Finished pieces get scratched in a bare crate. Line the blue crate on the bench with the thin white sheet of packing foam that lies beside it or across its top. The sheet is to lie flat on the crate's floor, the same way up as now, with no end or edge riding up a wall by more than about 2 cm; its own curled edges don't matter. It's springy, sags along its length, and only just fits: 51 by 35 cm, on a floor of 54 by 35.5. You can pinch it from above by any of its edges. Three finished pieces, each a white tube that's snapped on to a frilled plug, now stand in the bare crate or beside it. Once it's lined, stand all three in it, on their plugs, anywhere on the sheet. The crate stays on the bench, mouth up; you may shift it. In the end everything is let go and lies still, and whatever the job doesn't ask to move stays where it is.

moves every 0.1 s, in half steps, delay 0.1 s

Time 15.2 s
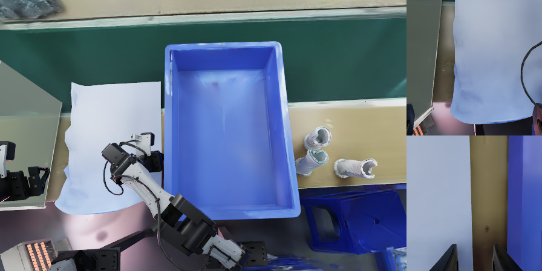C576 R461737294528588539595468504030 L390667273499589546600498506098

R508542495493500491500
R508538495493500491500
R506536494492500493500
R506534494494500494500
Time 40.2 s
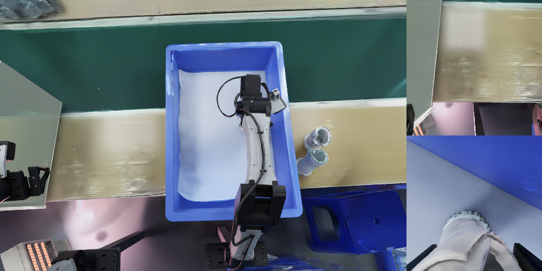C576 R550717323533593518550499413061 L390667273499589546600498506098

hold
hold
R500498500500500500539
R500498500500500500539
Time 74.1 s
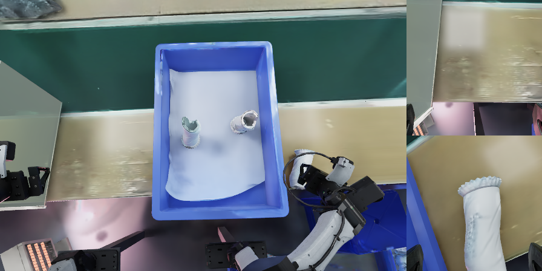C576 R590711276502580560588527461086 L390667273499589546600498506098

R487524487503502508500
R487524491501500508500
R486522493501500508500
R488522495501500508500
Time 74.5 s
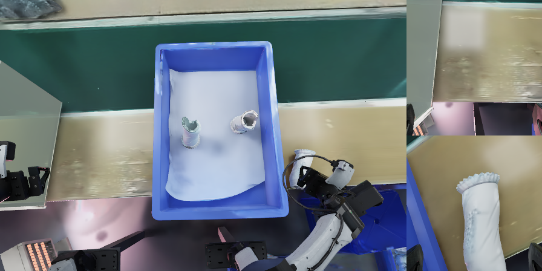C576 R590711276503579561588527461086 L390667273499589546600498506098

R488522495501500508500
R488522493499500510500
R490518495499500508500
R494514498
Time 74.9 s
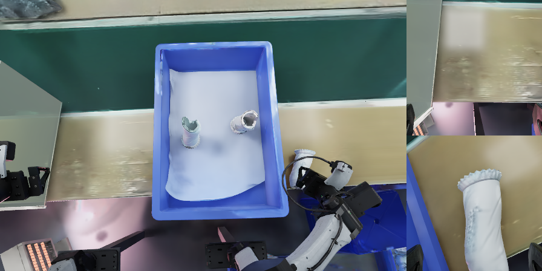C576 R589712275502579561588528461086 L390667273499589546600498506098

R496512498
R500508500
R502506500
R502506500
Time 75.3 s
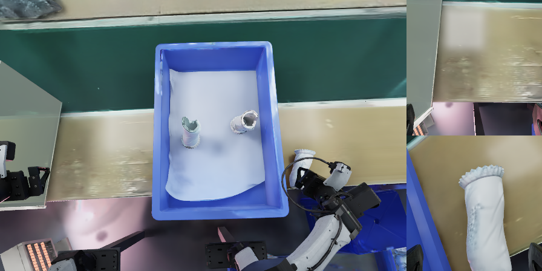C576 R588713275500579562587530461086 L390667273499589546600498506098

R502506500
hold
hold
hold
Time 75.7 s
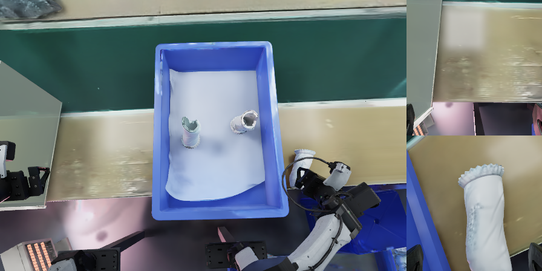C576 R588714275500579561587530461086 L390667273499589546600498506098

hold
R499528508494498500500
R499558514490498499500
R493564510488498501500
R487566509488498503500
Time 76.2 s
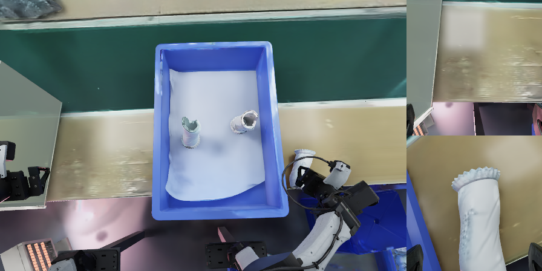C576 R590718276500579561587530461086 L390667273499589546600498506098

R493556514492500499500
R495554514494500500500
R491550509494500502500
R491542507494500500500
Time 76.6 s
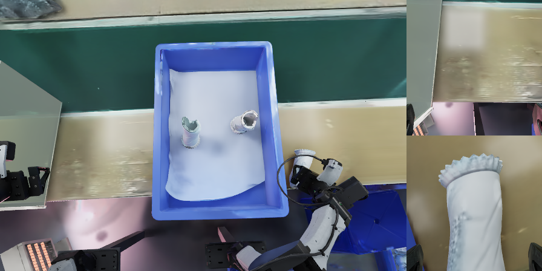C576 R590727279500580560587529461086 L390667273499589546600498506098

R491534507494500500500
R492526505494500500500
R492524505494500500500
R494522506
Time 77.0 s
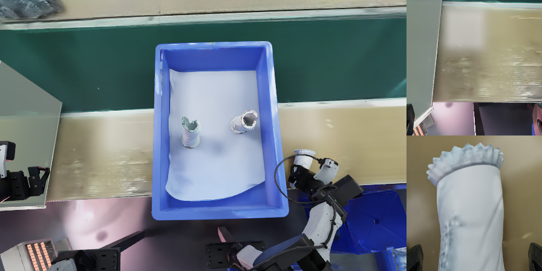C576 R589732280500580559587529461086 L390667273499589546600498506098

R494524506
R494524506
R492522503
R492516501
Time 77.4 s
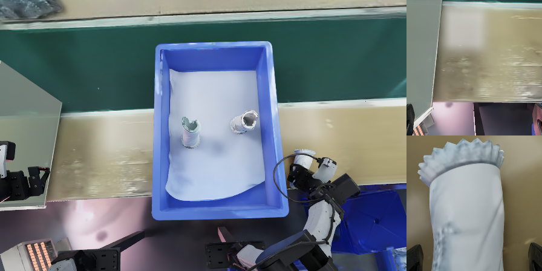C576 R590735281500581559587529460086 L390667273499589546600498506098

R494510502
R494508502
R494506502
R494506502496498498460
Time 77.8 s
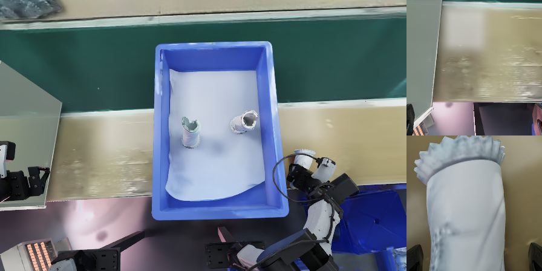C576 R589735281500581559587530460086 L390667273499589546600498506098

R494506502496498498460
R496506500496498498460
R496506498496500500460
R496506498496500500460
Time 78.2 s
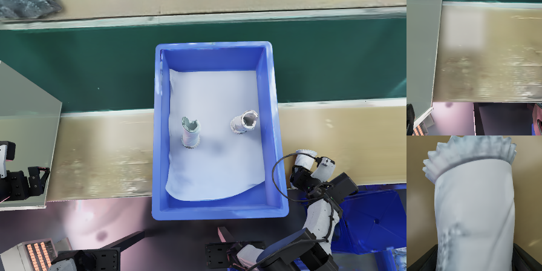C576 R589735281500581559587529461055 L390667273499589546600498506098

R496506498496500500460
R496506498
R496506498
R496506500
R496506498
R496506498
R496506500
R496506498
R496506498
R499478508
R503450516
R506422524494494494490
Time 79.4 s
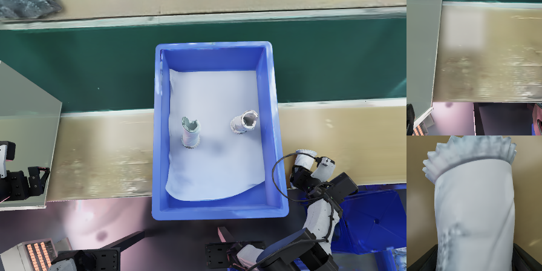C576 R588735281498582558587530460055 L390667273499589546600498506098

R518398527497492484490
R526378530498482472490
R526364530497472462490
R522362528495464458490
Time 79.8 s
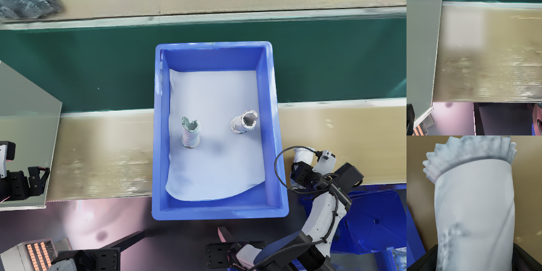C576 R586725283494588548589526463055 L390667273499589546600498506098

R518364523493460455490
R519366519491460453490
R519366517491458451490
R515370515489458453490
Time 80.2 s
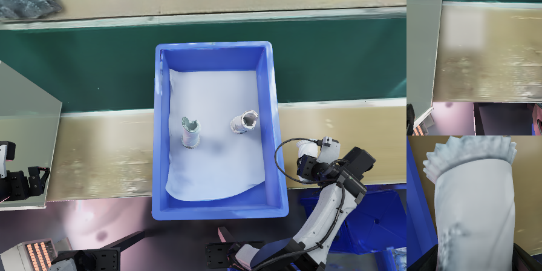C576 R586711285498592540597512478055 L390667273499589546600498506098

R511374515487458455490
R503390514487458455490
R499408512485458457490
R487426507481460461490
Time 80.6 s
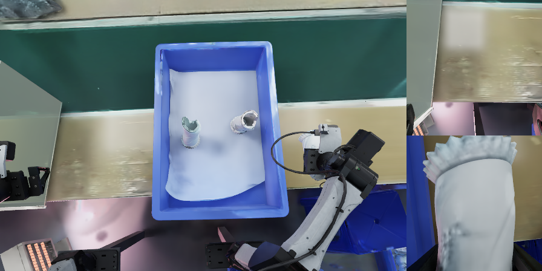C576 R584693287509595531599490502055 L390667273499589546600498506098

R482432505481460461490
R474440506481462461490
R468446504481462461490
R462452501481462461490
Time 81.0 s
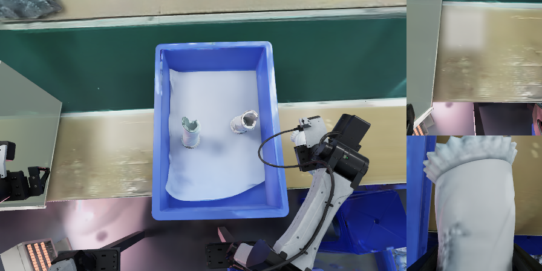C576 R577687288517596522594478526055 L390667273499589546600498506098

R456454499483464461490
R452456497485464459490
R448456495485464459490
R445460486485466459490
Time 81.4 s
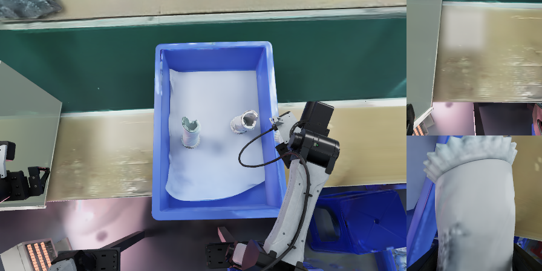C576 R566686291528595516581468548055 L390667273499589546600498506098

R445466482483468461490
R449476483483468461490
R455480485483468461490
R461488483481468461490
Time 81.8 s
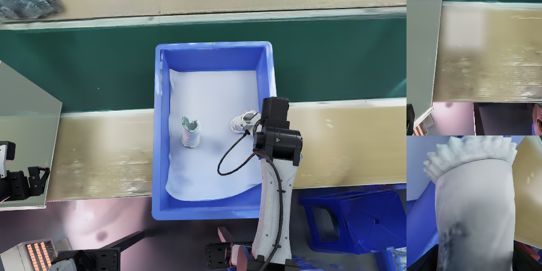C576 R553686291540591513564462567055 L390667273499589546600498506098

R465492486483468461490
R471502486480468463490
R475508488480466463490
R483516491481466461490
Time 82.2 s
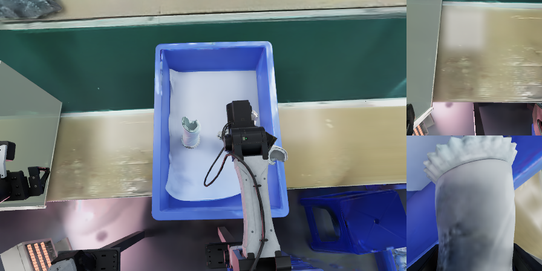C576 R545689290550586511546462580055 L390667273499589546600498506098

R486526493481464461490
R492534497483464461490
R496540498480464463490
R500544498479464460490
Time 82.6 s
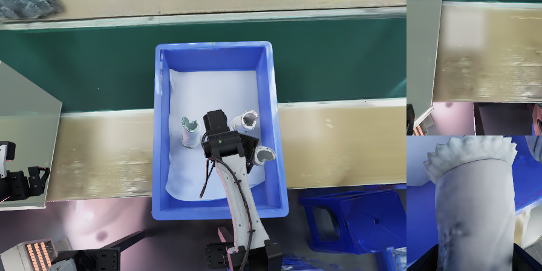C576 R540699289562577513521468592055 L390667273499589546600498506098

R500546500479462460490
R502548500477464460490
R502546500476464462490
R506538500482472469490
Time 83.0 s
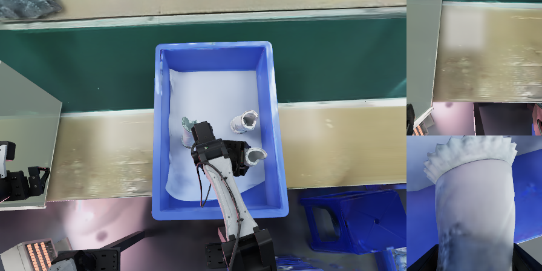C576 R537711289570569517500476597055 L390667273499589546600498506098

R508532501486478473490
R510512503491486479490
R510512503495490486490
R508510505499494488490
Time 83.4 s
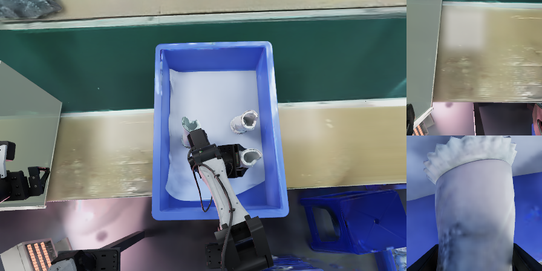C576 R537717289573565520490481598055 L390667273499589546600498506098

R508514503499496490490
R508506503499496490490
R508504503499496490490
R508502503499496490490
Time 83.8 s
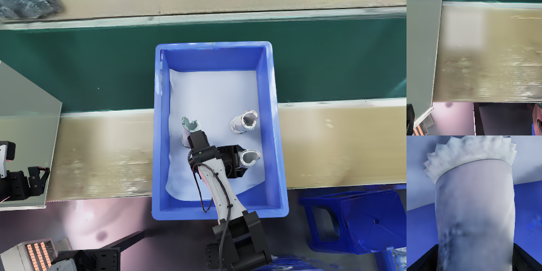C576 R537721288574565520490482598055 L390667273499589546600498506098

R508506503499496492490
R508506503499496492490
R506506502499496492490
R506510500498498494490
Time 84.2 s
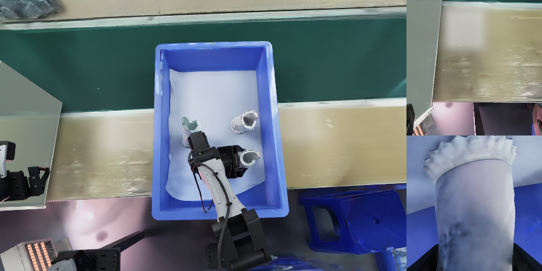C576 R538722289575563521489481598055 L390667273499589546600498506098

R504510498
R502510496
R500510496
R500510496
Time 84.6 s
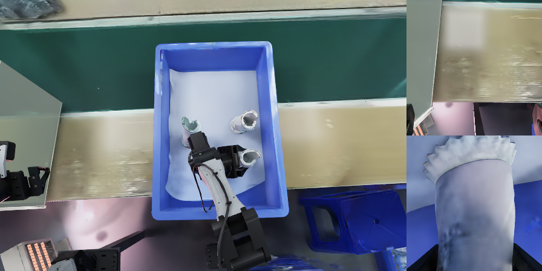C576 R538722289576561522488480597055 L390667273499589546600498506098

R500510496
R500508496
R500508496
R498508496
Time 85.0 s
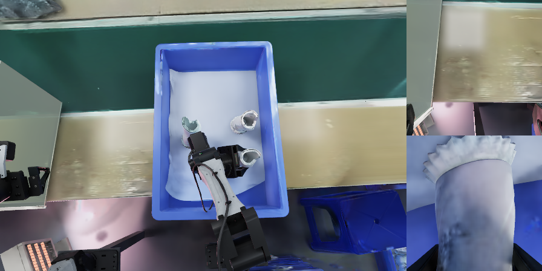C576 R538722290576561522487481597055 L390667273499589546600498506098

R498508496
R500504496496500502516
R500502496496500502516
R498502496496500502540
R500492500500500500529
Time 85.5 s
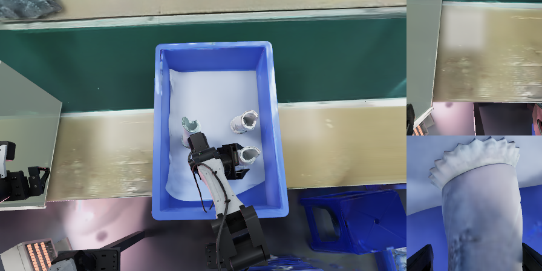C576 R538724289576562521488483598076 L390667273499589546600498506098

R502488502502500500514
R502486502
R504486504
R504486504
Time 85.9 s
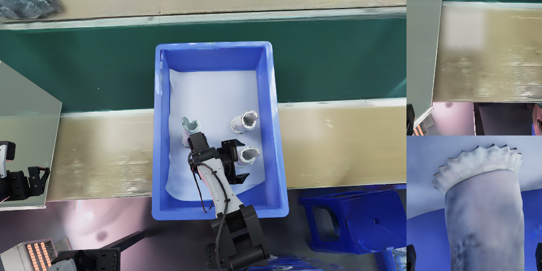C576 R538724289575563520488483598097 L390667273499589546600498506098

R504486504
R486460497
R471436490
R454414499512500501500
R447406507522502505500
R450406505522496507500
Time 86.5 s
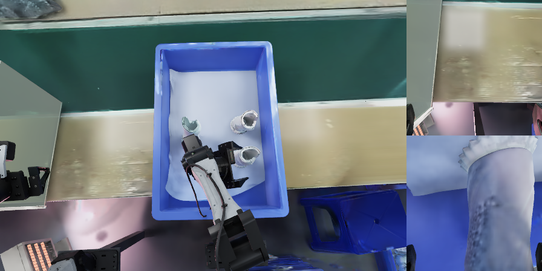C576 R533714284577561517485492598097 L390667273499589546600498506098

R454404501521490509500
R456396495517480509500
R458388493515470509500
R460386491512464507500
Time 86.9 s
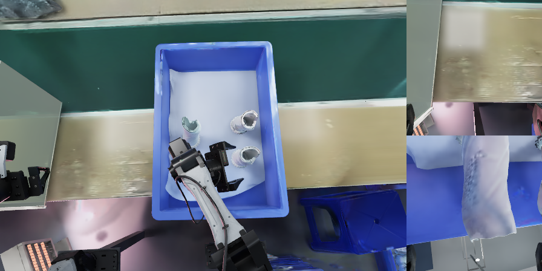C576 R527700282574562528475486596097 L390667273499589546600498506098

R463384489508460505500
R474418498506470502500
R486452505504482500500
R496478506502492498500
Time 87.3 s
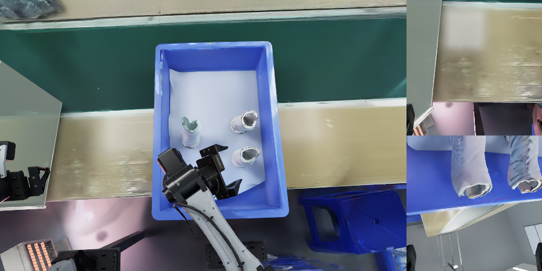C576 R523687280567563540462483591097 L390667273499589546600498506098

R495484508
R495484508
R495484508
R498486506
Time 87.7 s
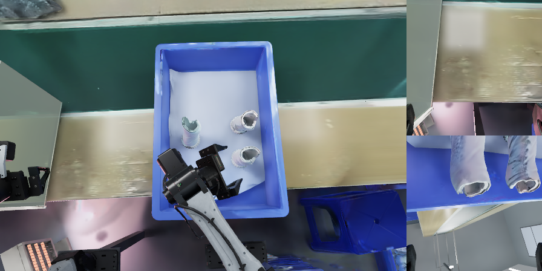C576 R522686280566563541460484590097 L390667273499589546600498506098

R498490504
R500494502
hold
hold
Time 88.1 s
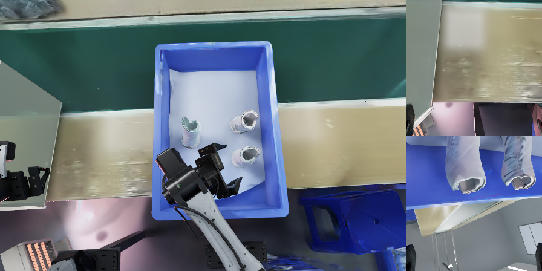C576 R522685281566562542459482589097 L390667273499589546600498506098

hold
hold
hold
hold
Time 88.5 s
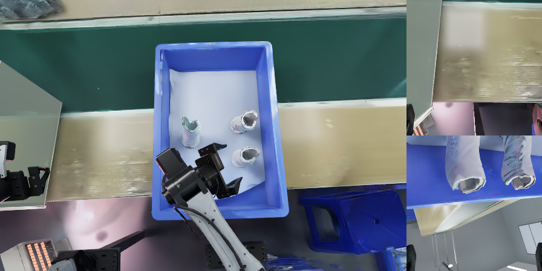C576 R522685281566562543459482589097 L390667273499589546600498506098

hold
hold
hold
hold
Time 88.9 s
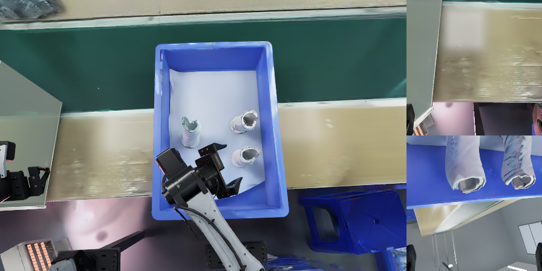C576 R522685281566562543459482589097 L390667273499589546600498506098

hold
hold
hold
hold
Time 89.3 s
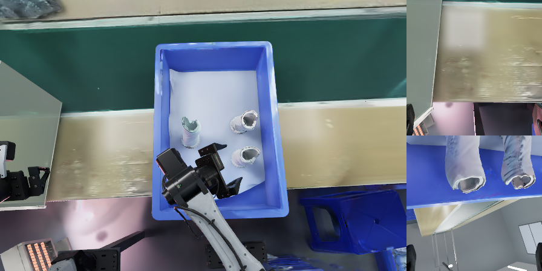C576 R522685281566562543459482589097 L390667273499589546600498506098

done
